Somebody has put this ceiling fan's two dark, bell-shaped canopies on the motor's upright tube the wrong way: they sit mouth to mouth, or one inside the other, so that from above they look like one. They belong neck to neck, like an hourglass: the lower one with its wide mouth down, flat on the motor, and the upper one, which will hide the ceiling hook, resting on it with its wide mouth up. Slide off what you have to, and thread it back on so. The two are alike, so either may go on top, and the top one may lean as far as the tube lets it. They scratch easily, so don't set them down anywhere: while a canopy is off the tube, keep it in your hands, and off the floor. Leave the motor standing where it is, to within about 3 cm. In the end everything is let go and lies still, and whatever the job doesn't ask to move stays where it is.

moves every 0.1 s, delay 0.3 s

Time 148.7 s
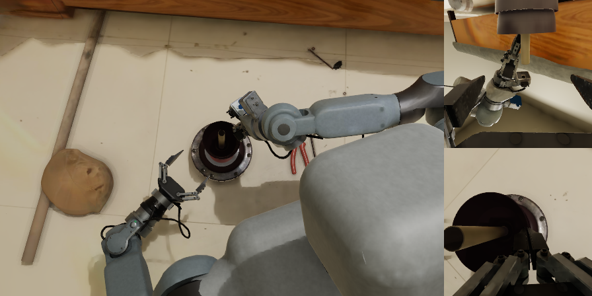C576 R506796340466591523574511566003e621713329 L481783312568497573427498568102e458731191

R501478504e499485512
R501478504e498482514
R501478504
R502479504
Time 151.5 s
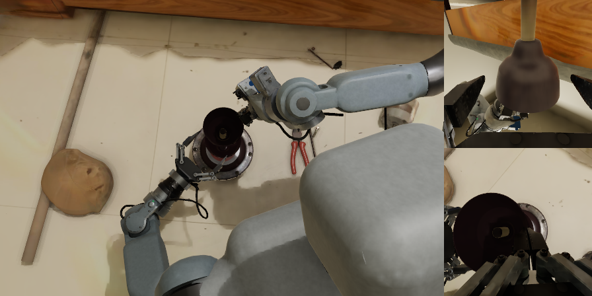C576 R507775342460590518574520565003e626695338 L493779327569490572427500569102e466738200

Re499491504 L506496508
L505498506
L505498506
L505497507
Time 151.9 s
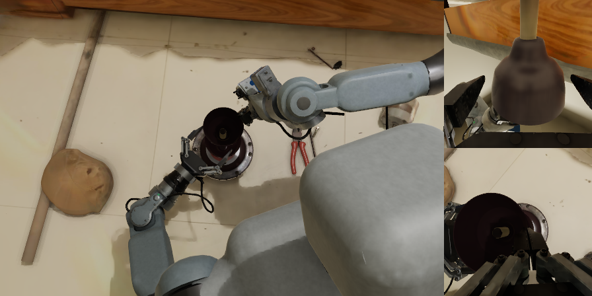C576 R507775342460590518573520565003e626694338 L496778330568490572427500569102e467740202

L505496507
L505497506e493499502
Re499492504 L505497505e492499502
Re499493504 L503498502
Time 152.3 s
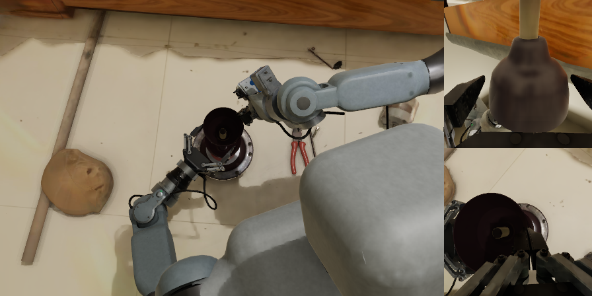C576 R507775342460590518573520565003e626693339 L498777333568490573427500568102e467740202

L501499502
L499500501500500500477
L499500501500500500477
L500500500500500500484
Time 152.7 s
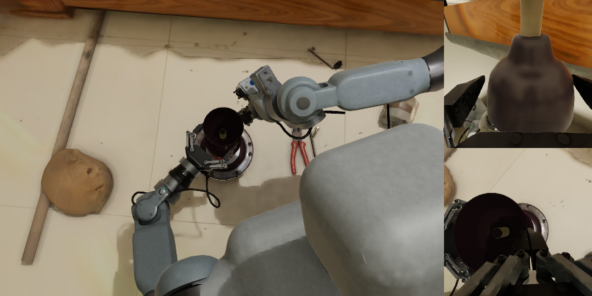C576 R507775342460590518573520565003e626692339 L499777334568489572427500569099e466740203

L501500500500500501487
L501500500500500501487
L501500500500500500487
hold
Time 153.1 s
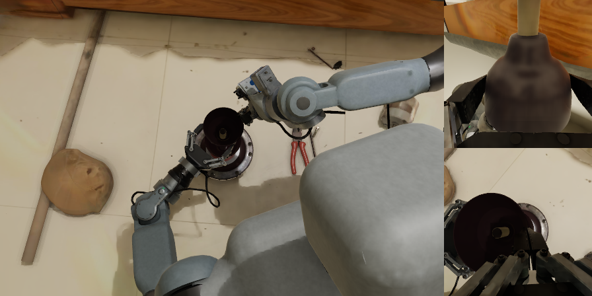C576 R507775342460590518573520565003e626692340 L499777334568490573427500568093e466740203

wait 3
R500500500500500500524
R500500500500500500524
R500500499500500500518
R500500499500500500505
hold
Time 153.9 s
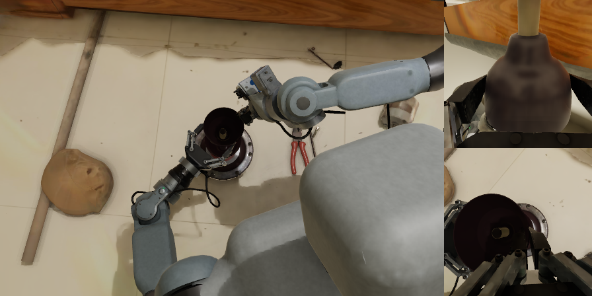C576 R507775343460590518574520565022e626691340 L499777334568490573427500568093e466740203

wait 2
R506489498
R512478496
R519481508503497505500
R523490519506495508500
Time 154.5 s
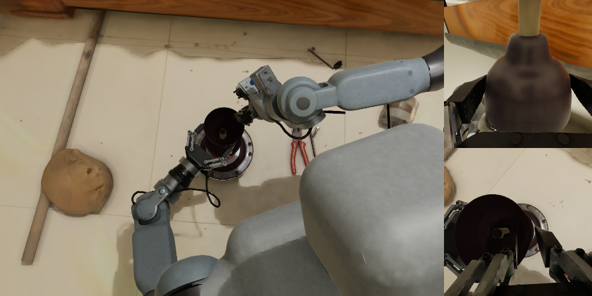C576 R508774342460590518574520565025e629690338 L499777334568490573427500568093e466740203

R524500517504497505500
R522502513504496505500
R525502518506495508500 Le494499501
R524505515504497505500 Le493498501
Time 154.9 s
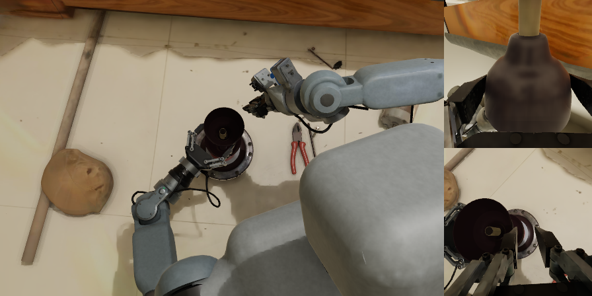C576 R516768349450584522568522570025e643684331 L499777334568490573427500568093e466740203

R515513504504497506509 L500497499
R505518496507495509509 L499492499
R506529487506495508516 L499485499
R501531482506494509512 L499480499
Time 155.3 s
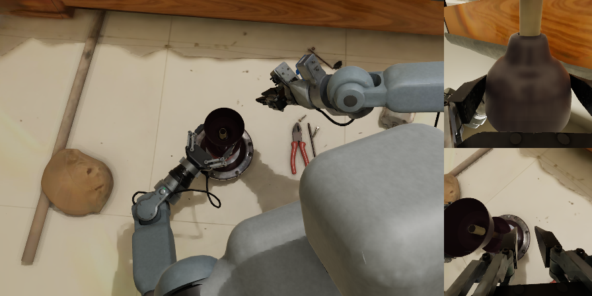C576 R521768354440576526561522576027e652681324 L499777334568490573427500568093e465739202

R500531481507494509517 L499473499
R501533482506494509512 L499468499
R499532481506494509517 L499464500499500502490e478485485
R500533483507495508512 L500463500497500504490e471480484
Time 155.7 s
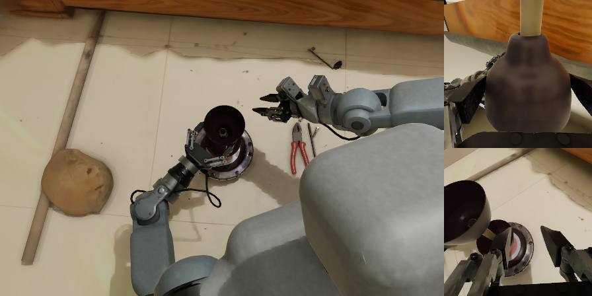C576 R520777349428563529551520584045e654684320 L499769333568490573427500568093e462737199

R500533482507494508518 L503462498496501505490
R500533483507494509512 L504461498495501505490
R501533484507494509517e489530492 L501461499496501505490e469477490
R501534484507494508512e488533489 L501460499497501505490e465475494
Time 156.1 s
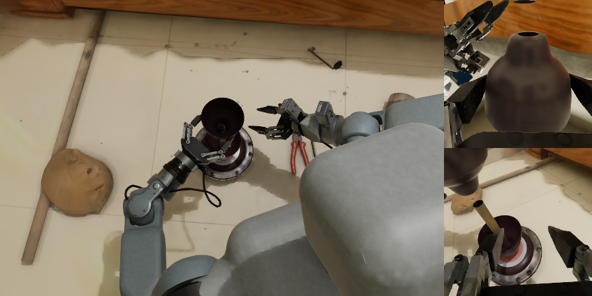C576 R516787341415545528538516591068e651694318 L499754333568498573427501568093e453730193

R500533487507495508517 L503467498495501505490
R499531487508495509512 L504471498495501505490
R502521493505497504508 L502482499498500503490
R503521494504498503512e494521485 L501492500488498487490e490492500
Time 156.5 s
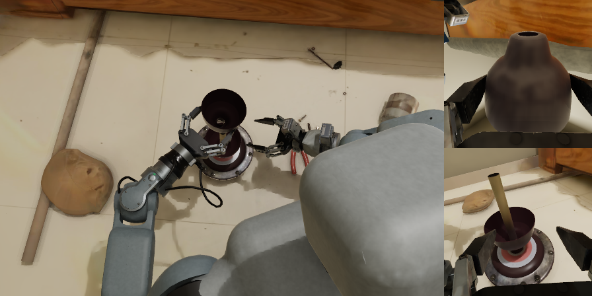C576 R514796335408531524529511595084e646704316 L499742334568508573427501569093e445723190

R500517493505497506510e492525481 L500501499478497475490e494496501
R501521492504497505507 L500504499479497478490
R503514499502499502500 L500503500488498489490
R501511502502499501500 L499501500485498485490
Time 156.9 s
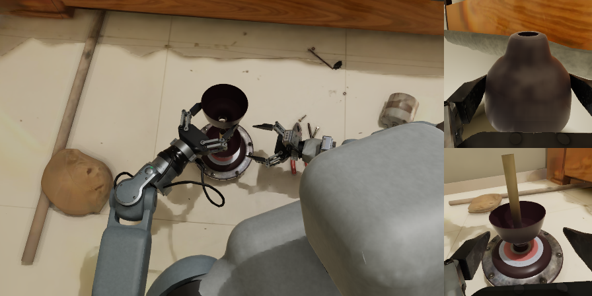C576 R513803330404519521522505597100e641715311 L499737333569509572429530564093e442721190

R500510501503499502500e502520466 L499500500479497477490
R501511503502500502500 L499502501480496479490
R503509504 L499503501487497488490
R502507505501500501500e498514473 L499502500488498487490e495496500
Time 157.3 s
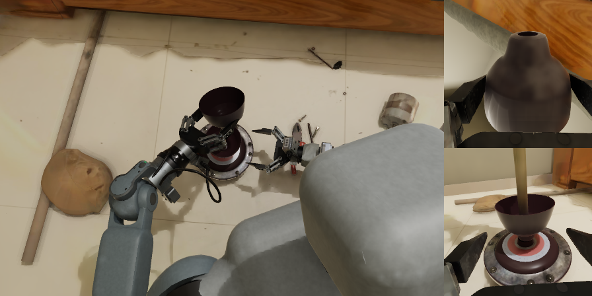C576 R512806329403515518518502598100e639721305 L499737333569509572438559552093e443722190

R500507502502499502500e495519463 L499501500483498482490e491494501
R502510506502501502500 L500506499480498481490
R503510506 L501503499483498483490
R504506506 L500502500476496475490e490493501
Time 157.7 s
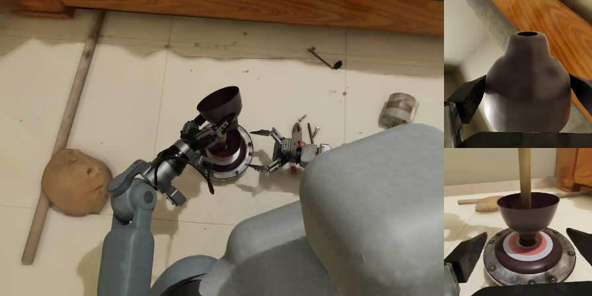C576 R511809328402512516517501599100e638728293 L499737334568509573453582534093e445723189

R503503503e497506484 L499503500467495466490e480487502
Re497506483 L502507497463496462490
R502501502 L503505497461496459490
R503502502 L503505497460496458490e470478506
